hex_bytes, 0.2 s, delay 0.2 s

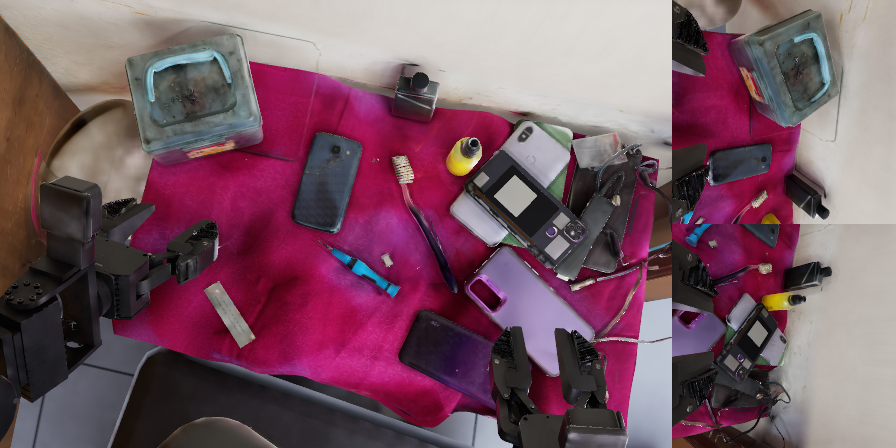R 217 899 17, 4 58 81, 100 -1 -4, 36. L -175 912 150, 36 74 57, 93 -22 -30, 62. Camera 1060, 0 99 15, 100 0 0

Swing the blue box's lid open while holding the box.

81A7AE83A8448037CE9408137FA8247D48577763FF
